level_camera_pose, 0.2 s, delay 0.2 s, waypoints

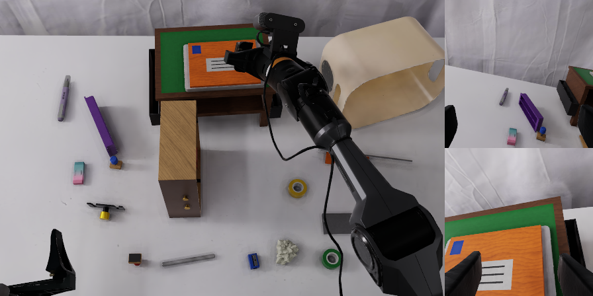R 65 754 586, -27 56 78, 94 33 9, 63. L -306 742 207, -11 2 99, 98 -17 11, 100. Camera 972, 0 89 45, 100 0 0
R516688397473556578594533509063 L423686302489502599598483511100

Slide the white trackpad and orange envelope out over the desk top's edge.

R514691399473556578594534509063
